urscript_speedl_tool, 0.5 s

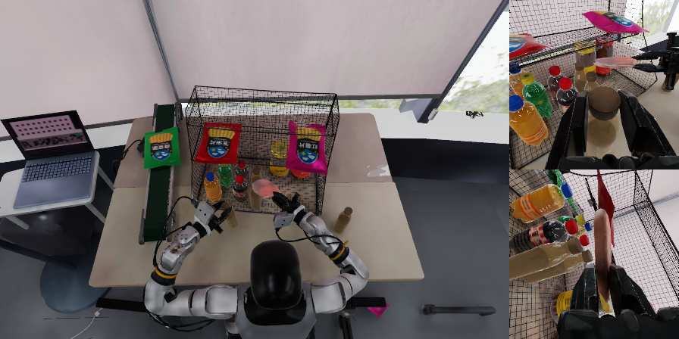R 56 918 502, -69 8 72, 21 -93 31, 10. L -101 870 439, 63 17 75, 77 0 -64, 26. Camera 1129, -1 83 55, 100 1 0

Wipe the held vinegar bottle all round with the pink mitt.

speedl(in_tool([-0.013, 0.040, 0.031, -0.02, -0.19, -0.36]), a=5) # right
rq_move(255) # right
speedl(in_tool([0.001, 0.001, 0.000, 0.00, 0.00, 0.00]), a=5) # left
rq_move(255) # left
